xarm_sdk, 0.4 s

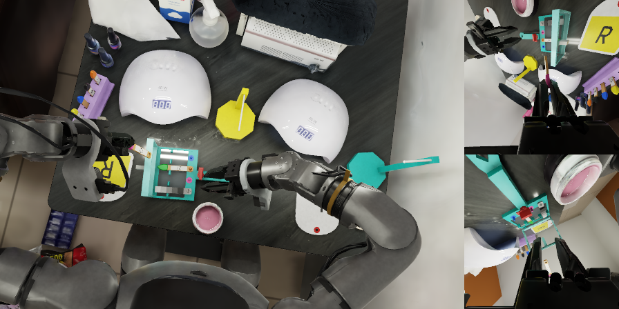R 199 2 105, -19 74 -64, -92 10 39, 22. L 234 149 196, 21 -49 -84, -2 86 -51, 5. Camera 146 30 859, 15 -9 -99, 17 -98 11
right.set_servo_cartesian([198.5, 2.4, 104.6, 148.9, 41.6, -118.1])
right.set_gripper_position(227)
left.set_servo_cartesian([234.2, 148.7, 195.8, -148.9, 9.8, -173.0])
left.set_gripper_position(55)

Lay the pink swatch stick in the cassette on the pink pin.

right.set_servo_cartesian([203.7, -6.8, 110.2, 142.0, 44.4, -125.0])
right.set_gripper_position(243)
left.set_servo_cartesian([229.3, 123.3, 179.9, -145.7, 3.2, -172.1])
left.set_gripper_position(15)
